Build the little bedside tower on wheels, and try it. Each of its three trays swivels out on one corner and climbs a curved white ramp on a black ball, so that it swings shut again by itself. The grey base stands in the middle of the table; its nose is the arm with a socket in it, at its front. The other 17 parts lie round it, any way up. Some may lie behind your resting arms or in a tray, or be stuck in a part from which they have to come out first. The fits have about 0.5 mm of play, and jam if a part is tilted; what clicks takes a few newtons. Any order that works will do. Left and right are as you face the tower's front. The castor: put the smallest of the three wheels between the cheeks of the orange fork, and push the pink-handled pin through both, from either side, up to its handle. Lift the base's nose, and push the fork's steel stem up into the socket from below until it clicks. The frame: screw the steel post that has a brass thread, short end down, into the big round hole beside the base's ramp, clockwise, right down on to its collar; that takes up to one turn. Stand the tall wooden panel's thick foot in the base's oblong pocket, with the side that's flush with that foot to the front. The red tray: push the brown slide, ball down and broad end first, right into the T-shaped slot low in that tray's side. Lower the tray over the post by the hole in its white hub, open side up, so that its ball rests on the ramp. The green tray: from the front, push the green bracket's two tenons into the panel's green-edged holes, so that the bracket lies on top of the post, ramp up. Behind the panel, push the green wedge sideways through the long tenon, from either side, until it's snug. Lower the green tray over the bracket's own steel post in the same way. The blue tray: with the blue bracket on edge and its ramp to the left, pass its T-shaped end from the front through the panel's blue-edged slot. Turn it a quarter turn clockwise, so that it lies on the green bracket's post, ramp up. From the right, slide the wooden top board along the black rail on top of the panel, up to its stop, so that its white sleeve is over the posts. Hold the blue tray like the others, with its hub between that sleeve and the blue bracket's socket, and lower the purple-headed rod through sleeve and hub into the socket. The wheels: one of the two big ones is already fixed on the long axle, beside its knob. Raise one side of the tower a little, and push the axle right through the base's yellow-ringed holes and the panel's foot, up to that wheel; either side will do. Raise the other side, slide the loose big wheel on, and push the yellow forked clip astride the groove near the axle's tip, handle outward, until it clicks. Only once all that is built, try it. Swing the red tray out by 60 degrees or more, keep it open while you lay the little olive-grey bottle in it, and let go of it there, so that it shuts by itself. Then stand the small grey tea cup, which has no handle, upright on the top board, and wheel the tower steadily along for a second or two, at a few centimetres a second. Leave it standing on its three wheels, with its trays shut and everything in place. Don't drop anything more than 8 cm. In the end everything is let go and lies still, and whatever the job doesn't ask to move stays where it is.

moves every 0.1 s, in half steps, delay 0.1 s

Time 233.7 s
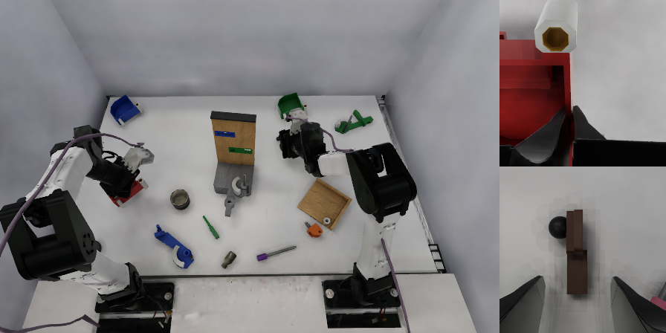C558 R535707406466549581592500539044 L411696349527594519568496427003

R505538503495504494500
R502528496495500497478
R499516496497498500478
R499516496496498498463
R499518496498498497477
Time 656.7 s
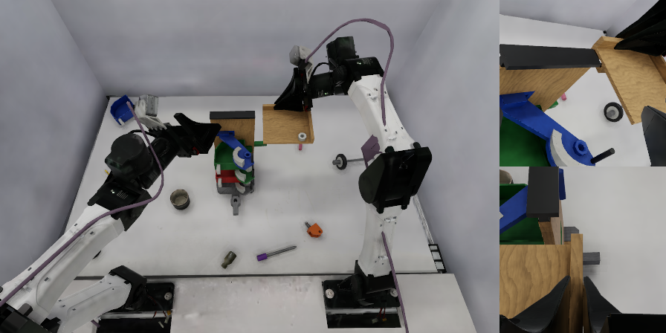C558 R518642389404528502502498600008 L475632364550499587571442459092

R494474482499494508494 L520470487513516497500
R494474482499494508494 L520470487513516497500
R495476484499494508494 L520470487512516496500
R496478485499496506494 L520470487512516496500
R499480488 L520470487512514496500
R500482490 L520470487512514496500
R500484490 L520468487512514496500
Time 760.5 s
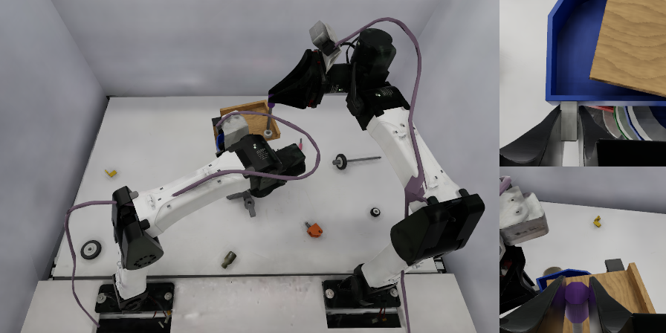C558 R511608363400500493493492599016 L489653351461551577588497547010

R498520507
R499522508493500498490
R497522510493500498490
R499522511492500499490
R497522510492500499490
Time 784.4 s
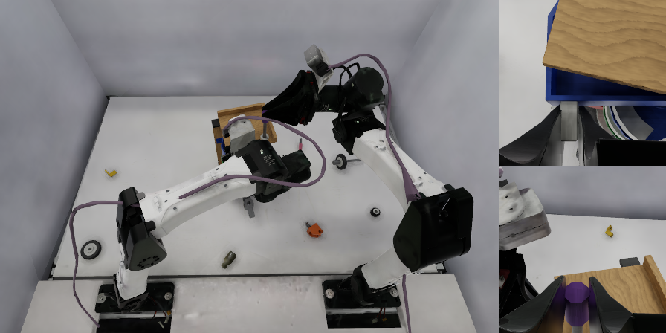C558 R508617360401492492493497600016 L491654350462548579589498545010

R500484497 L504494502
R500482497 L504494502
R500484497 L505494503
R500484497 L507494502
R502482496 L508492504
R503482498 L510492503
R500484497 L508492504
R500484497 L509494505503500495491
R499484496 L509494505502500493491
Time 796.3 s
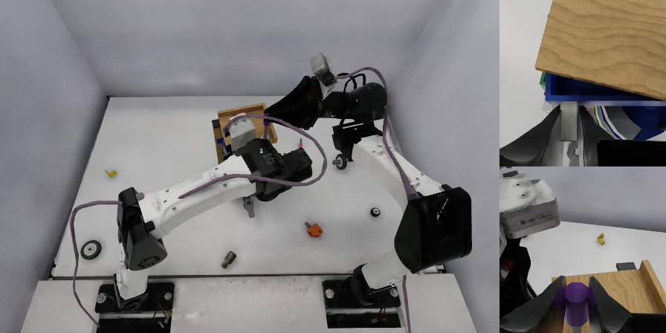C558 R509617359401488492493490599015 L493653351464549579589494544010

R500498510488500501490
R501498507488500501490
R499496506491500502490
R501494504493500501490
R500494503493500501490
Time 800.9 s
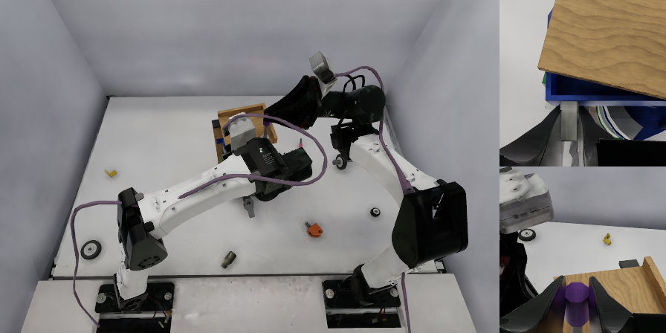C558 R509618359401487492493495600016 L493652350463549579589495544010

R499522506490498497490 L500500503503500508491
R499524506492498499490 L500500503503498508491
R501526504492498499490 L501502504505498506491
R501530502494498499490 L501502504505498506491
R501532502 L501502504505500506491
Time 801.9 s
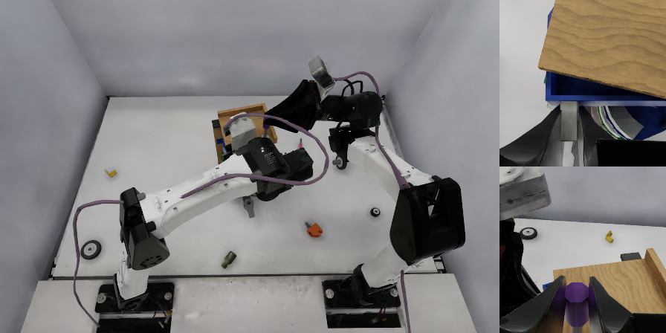C558 R509622360401486492493496600016 L493652350463549579589497544010

R500518503497500500490 L501502504505500506491
R500512503 L499500506504500505491
R500510503 L501500504
R500510503
R498510501
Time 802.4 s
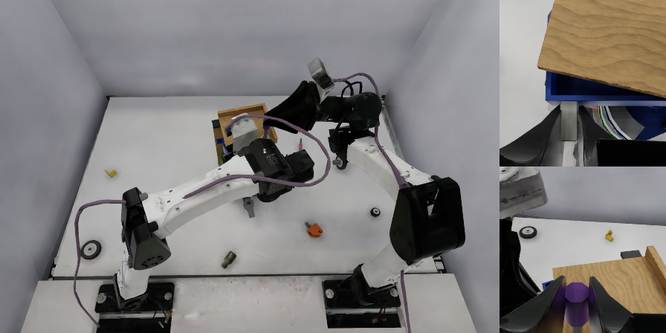C558 R509622360401486492493497600016 L493652350462548579590498544010

R498510501
R500510503
R501510502
R501510502
R498510501
R498510501
R498510501
R501510502
R501510502
R501510502
R500510503
R497508500 L497500500
R494508499 L494500499
R493506501 L492500499
R492506499 L490500497
R489504499 L489500496
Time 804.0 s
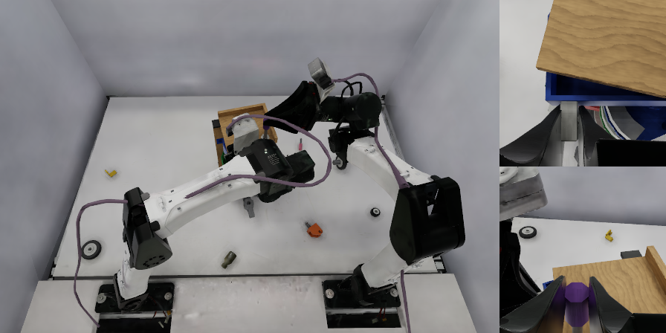C558 R509622360401486492493496600016 L493652351461547580590499544010

R488502497 L488498494
R485500497 L485496494
R483498495 L482494494
R482494494 L481492492
R482492494 L481490492
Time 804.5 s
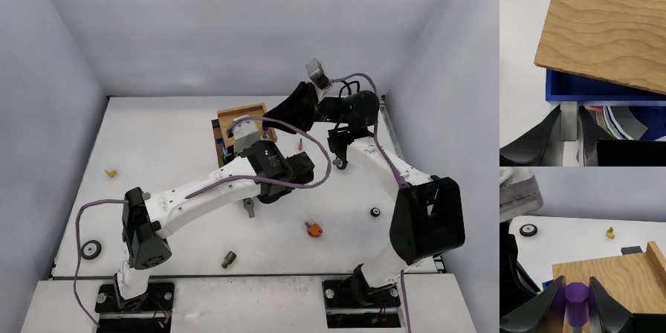C558 R508624360401487492493498600016 L492653350461546580590500544010

R482490494 L479488493
R482488494 L479486493
R484486492 L479486493
R485486494 L479484493
R485486494 L482484494
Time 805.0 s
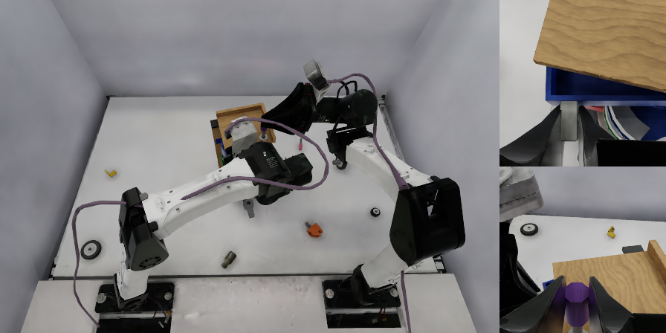C558 R508624360401488492492498600016 L492654350461546580590499544010

R486486496 L482484494
R486486496 L482484494
R486486496 L482484494
R486486496 L482484494
R486486496 L482484494
R489488496 L483486495
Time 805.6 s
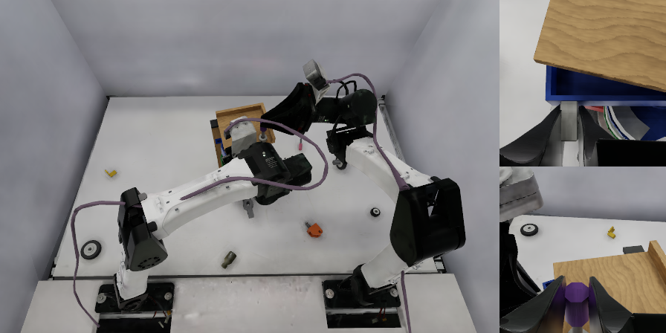C558 R507624360401488492492498600016 L491653350461546580590499544010

R493490498 L490488497
R500494500 L497494500
hold
hold
hold
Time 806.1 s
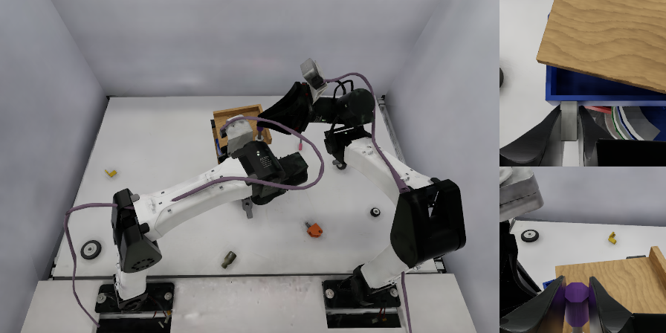C558 R505622359401486493493498600016 L489652349461546580590500544010

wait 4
R500500500 L500500500
R497500500 L497500500
R494500499 L496500498
R492500499 L493500498
R490500497 L490500497
R489500499 L490498497
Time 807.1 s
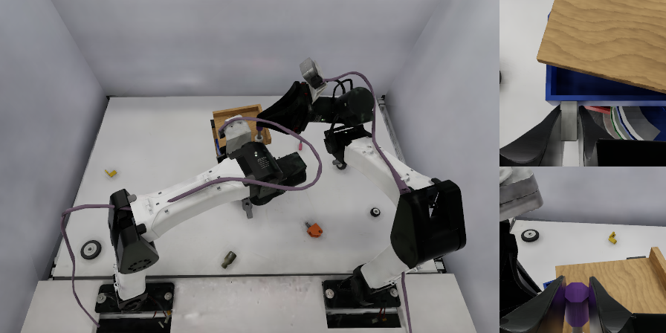C558 R505622359401487492493498600016 L489652349462546580590499544010

R488500497 L488498497
R488502497 L488498497
R492502499 L490500497
R494500499 L494500499
hold
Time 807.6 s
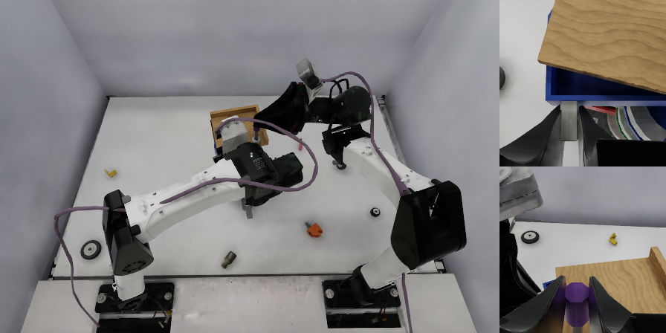C558 R503622359401487493493498600016 L487652349462546580590499544010

hold
hold
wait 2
L497502500
R498504501498500501490
R498510501 L497504500
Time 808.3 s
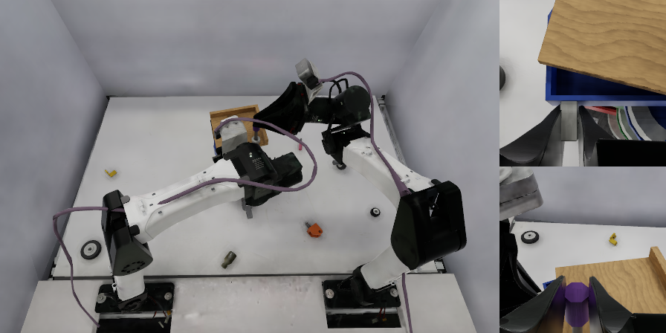C558 R503622359401487493493498600016 L487652349462546580590498544010

R498516501496500498490 L497504500
R498522501 L497506500
R498524501494498499490 L497506500
R500528503 L497506500
R501530502496498501490 L497508500
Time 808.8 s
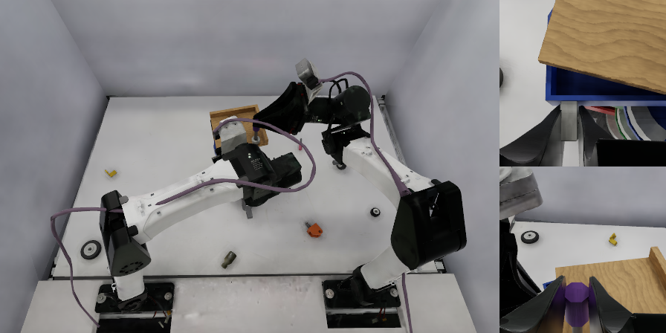C558 R503622359401487493493498600016 L487652349463546580590497544010

R501534502 L497508500
R498538501497500500490 L497508500
R498540504 L497508500
R497542505495500497490 L497508500
R498538504493498495490 L497508500
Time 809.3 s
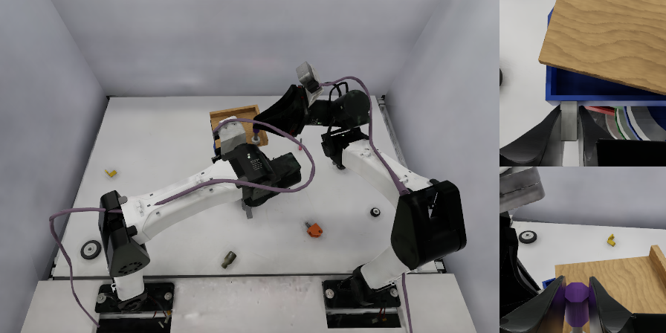C558 R503623358401486493493497600016 L487652349463546580590497544010

R498540504493498498490 L497508500
R498542504493498498490 L497506500
R498540504493498498490 L497506500
R498532504 L497506500
R498528504494498499490 L497506500
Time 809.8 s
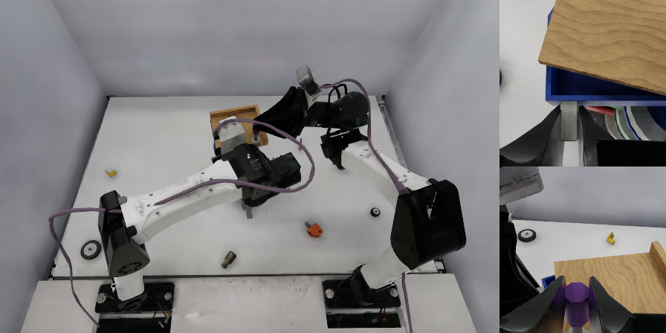C558 R503625358401486493493497600016 L487652349463546580590497544010

R498526504497500500490 L497508500
R500526503 L497508500
R500526503 L496508498
R500526503 L497508500
R498526504 L497506500
R500526503 L497506500
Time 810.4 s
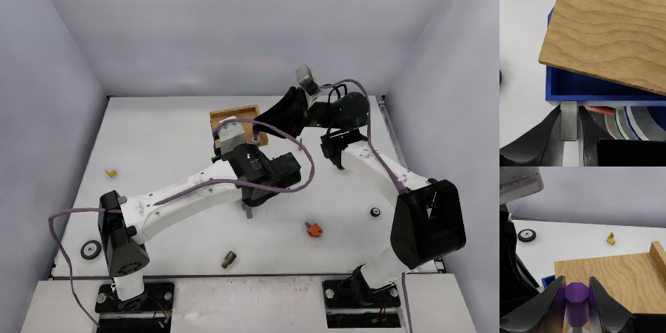C558 R503625358401486493493496600016 L487652349463546580590496544010

R498522504 L496506498
R498520504 L496506498
R498518504 L496506498
R498518504 L496506498
R498518504 L497506500
R498518504 L497506500
R498518504 L497506500
R500518503 L496506498
R500516503 L499506498
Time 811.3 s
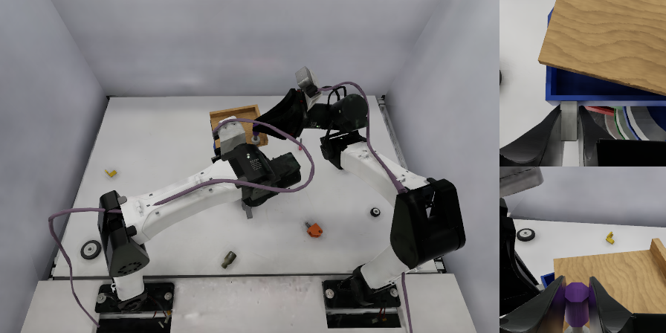C558 R503626359401486493494496600016 L487652349463546580590496544010

R500512503 L499506498
R500510503 L499506498
R500510503 L499506498
R500510503 L499506498
R500510503 L499506498
R500510503 L499506498
R501508502 L499506498
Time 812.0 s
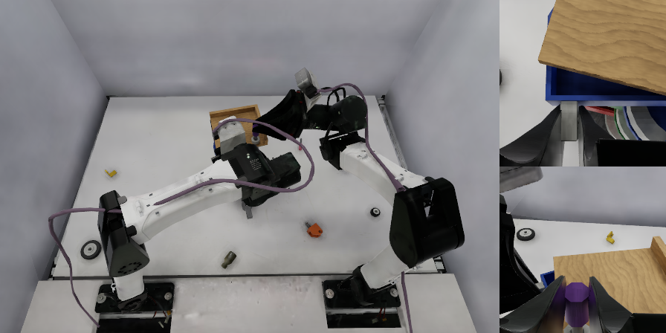C558 R503627359401485493493496600016 L487652349463546580590497544010

R501508502 L499506498
R501508502 L499506498
R501508502 L499506498
R501508502 L499506498
R501508502 L499506498
R500506503 L500506500
R501506502 L500506500
R501506502 L500504500
R501506502 L500504500
R501504502 L500504500
R501504502 L500504500
R501504502 L500504500
R501504502 L500504500
R501504502 L500504500
hold
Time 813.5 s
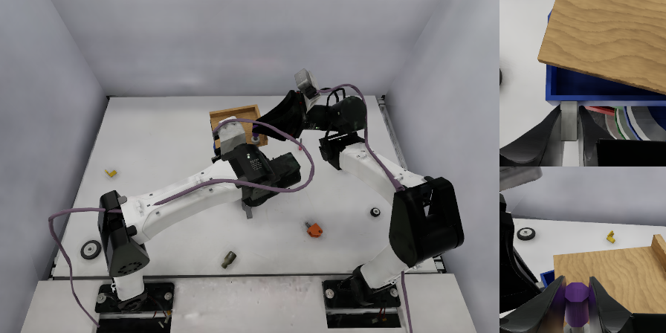C558 R503627359401486493493497600016 L487653349463547580590497544010

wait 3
R500500500497500500490 L499502498
R500500500
R501500502494500502490
R504498502494500502490 L499504498
R501504502493500501490 L499504498
R500510500494498499490 L499504498
R499514498492498499490 L499504498
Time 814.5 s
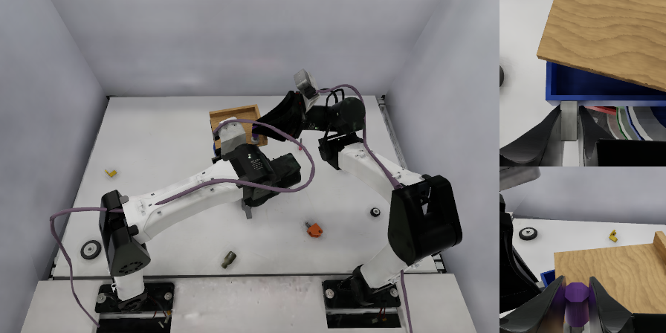C558 R503628359401485493493498600016 L486653349462547580590498544010

R500518500490498497490 L499504498
R500518500490498497490
R502516499493498501490
R502518499493498501490
R500518497496498501490
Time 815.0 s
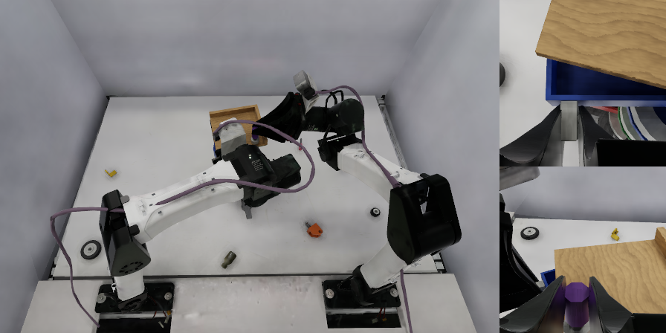C558 R503630359401485493493500600016 L486654349462548579590499544010

R500514497
R499514496498498497490
R499514496
R499514498496498495490
R500514497495498497490
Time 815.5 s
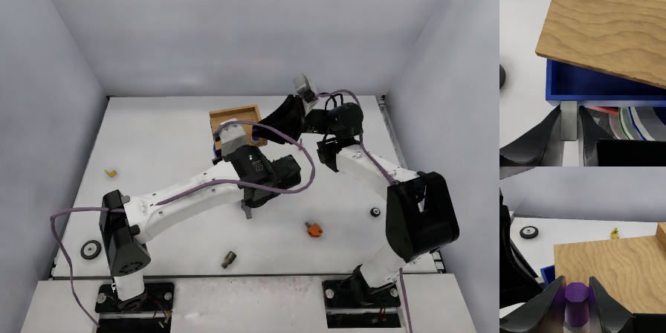C558 R503631359401485492493499600016 L486654349462546580590499544010

R502516499493500498490
R502514499496500498490
R502510499
R500506500497500500490
R500502500498500501490
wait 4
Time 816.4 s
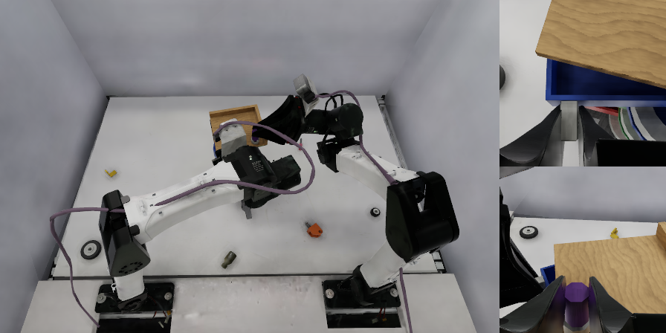C558 R503631359402484492493499600016 L486654349462546580590499544010

hold
hold
hold
hold
hold
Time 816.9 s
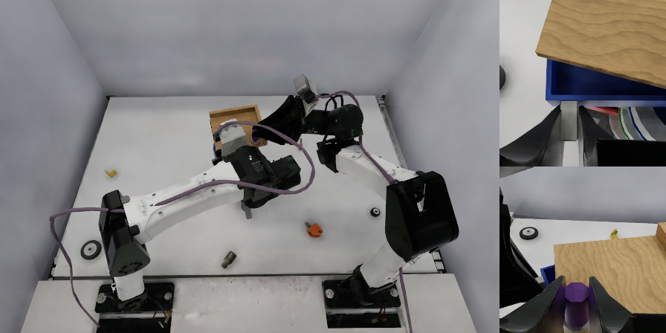C558 R503631359402484493493499600016 L486654349462546580590499544010

hold
R500504500499500498518 L502498499500500497518
R500504500499500498518 L502498499502500499518
R500502500499500498516 L502500499502500499516
R502482496508500501500 L503506500
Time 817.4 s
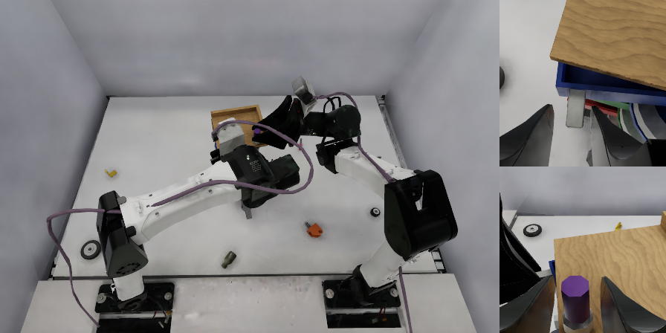C558 R503634359401485493493503600031 L486652348463546580590496544026

R502482496508500501500 L507514502
R501482494508500501500 L507516502497500505500
R501482494508500501500 L507516502497500505500
R501482494508500501500 L507516502497500505500
R502482496508500501500 L507516502497500505500
R502482496508500501500 L507516502497500505500
R502482496507500502500 L507516502497500505500
R502482496507500502500 L507516502
R502482496508500501500 L507514502
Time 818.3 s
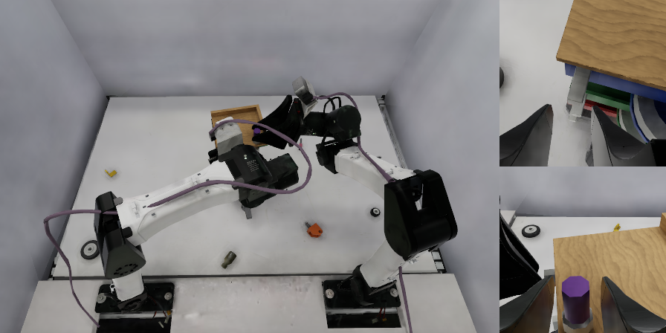C558 R503634360401485494493502600031 L486652348462546580590496544027

R502484496506500501500 L506510501
R501484494506500501500 L503504500
R501482494508500501500 L503504500
R502482496508500501500 L503504500
R502482496507500502500 L503504500
R502482496507500502500 L503504500
R502482496507500502500 L504504502
R502484496506500501500 L503504500
R502484496506500501500 L503504500
R501484494506500501500 L503502500
R501482494507500502500 L503502500
R528496496507500499500 L513506490498500504500
R553512499506498498500 L522508480496502508500
R567492501498506501505 L521508481496502508500
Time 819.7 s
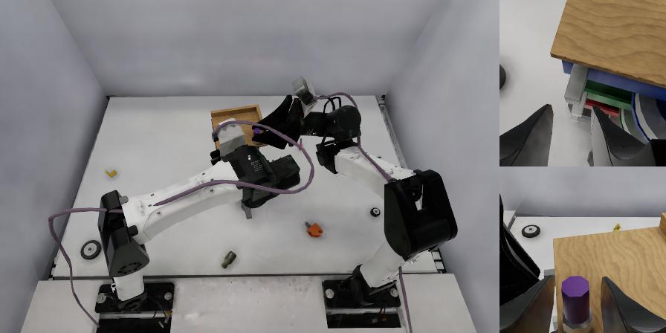C558 R503634360401484494493502600031 L486654348461546580589498545027

R572470504492516503505 L513506484497502505500
R551454503487524506509 L493490491500500500500
R536442500485532507507 L485478494502498496500
R527440499485540504510 L488478497
R529438505490548500507 L489478496
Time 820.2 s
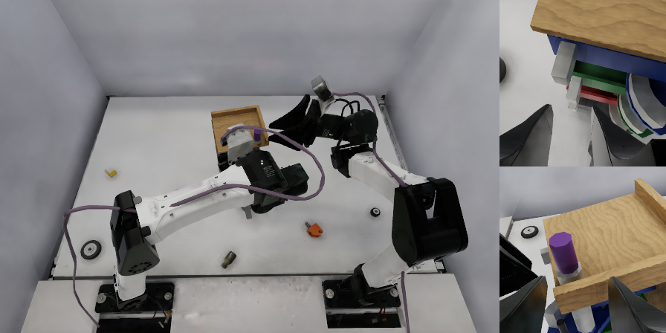C558 R513635362401485507505518598042 L489655346461546580590501543027

R534458504492552493511 L489478496
R537480504493552488507 L489480496
R542506498490550480510 L489480496
R545520492490548475506 L489480496
R549528479491544469507 L489480496
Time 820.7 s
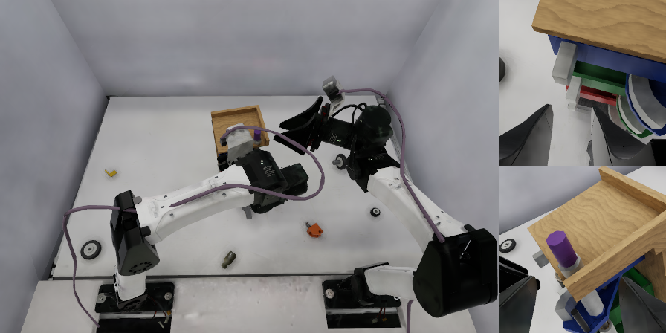C558 R518633360406495535532532589056 L489655346461546580590501544027

R554534468493540465500 L489480496
R556538458496534462500 L489480496
R558542454499528463500 L489480496
R549534459502520468500 L490482497
R548530457502516468500 L490490497
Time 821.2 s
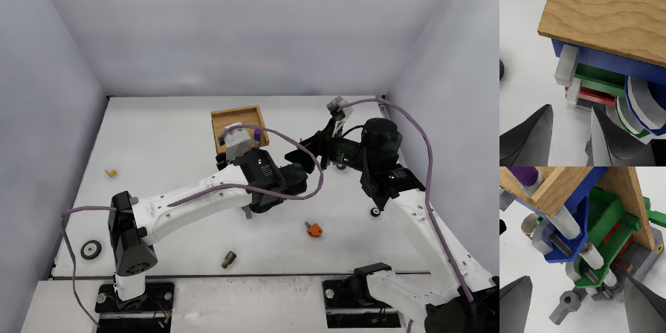C558 R528645353418522553557536574061 L489653346462546580590498544027

R547526456504512469500 L493498498
R545522454506510469500 L493504498497500505500
R546520448506508469500 L494506499497500505500
R548520447508504468500 L494506499497500505500
R549522446505504468500 L494506499497500505500
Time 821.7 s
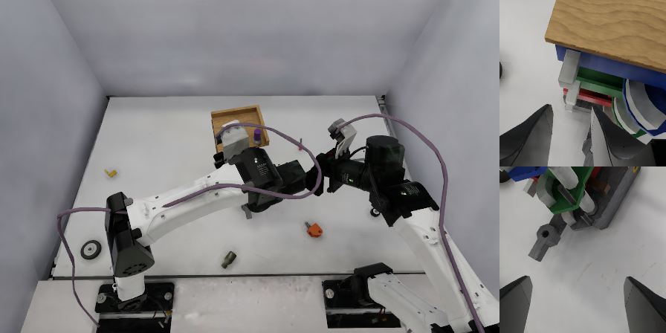C558 R536657343429544556570531564061 L488652346463546581590496544027

R536506464510500477500 L494506499497500505500
R533510464510500477500 L494506499497500505500
R533514464509498475500 L494506499497500505500
R536520459506498472500 L494506499
R535528460503498472500 L494506499
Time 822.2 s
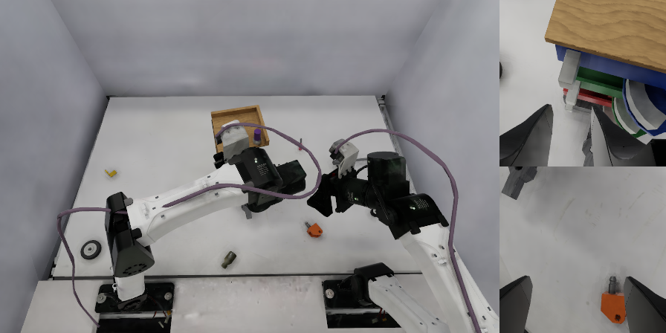C558 R544667332440560552576525560061 L488652346463546581590496544027

R530538464502498470500 L494506499
R526544469500498472500 L496506498
R521550478500500472500 L496506498
R518550491503502472500 L496506498
R514552499505502473500 L496504498
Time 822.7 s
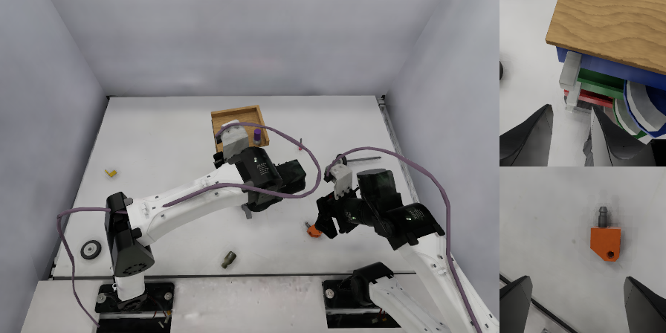C558 R550681321454578542580517557061 L488652346462546580590497544027

R513548507507504477500 L496506498
R510538515510506480500 L498506497
R503526523514506486500 L498506497
R496514531518504491500 L498506497
R490498539522504498500 L498504497
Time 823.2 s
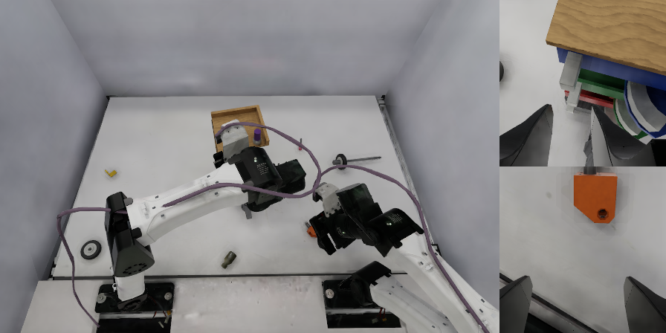C558 R555696314471590533582506557061 L488652346462546580590497544027

R482490548525504506500 L498506497
R474486554526502510500 L498504497
R471486556527500512500 L498504497
R468484556526500513500 L498506497
R465482556526500513500 L498506497
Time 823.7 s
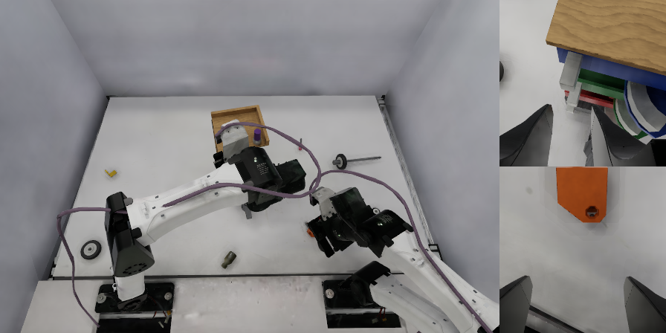C558 R556701314476592532583502556061 L488652346462546580590497544027

R467482554526500513500 L498506497
R467482554526498513500 L498504497
R468480553527498515500 L498504497
R468474550527498515500 L498504497
R470468549527498515500 L498506497
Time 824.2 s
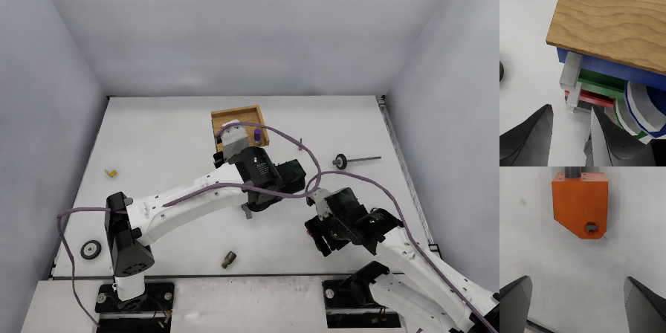C558 R556705316478592531583501555061 L488652346462546580590497544027

R469464548527498515500 L498504497
R470464546525498516500 L498504497
R472466545524498514500 L498504497
R472466545524498514500 L498504497
R471466544524498514500 L498504497
R472466545524498514500 L498504497
R472466545524498514500 L498504497
R472466545524498514500 L498504497
R472466545524498514500 L498504497
R472466545524498514500 L498504497
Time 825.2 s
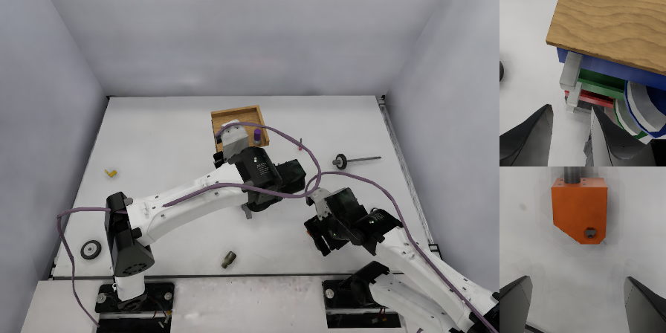C558 R555705316477592533583501555061 L488652346462546580590497544027

R474466541523498513500 L498504497
R477470536520498512500 L496504498
R481474528515498509500 L496504498
R485478522511498507500 L496504498
R486480518511498507500 L496504498
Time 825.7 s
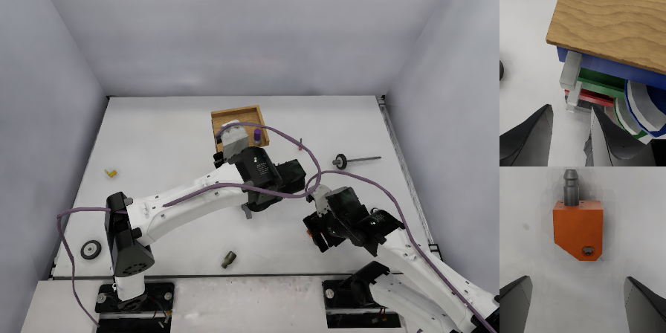C558 R554703319475589538583500556061 L488652346462546580590497544027

R486480518509498505500 L496504498
R486480518509498505500 L496504498
R486480518509498505500 L496504498
R486480518509498505500 L496502498
R486480518509498505500 L496504498
R488482517509500505500 L496502498
R491484515507500505500 L496502498
R495490509 L496502498
R497492505 L496502498
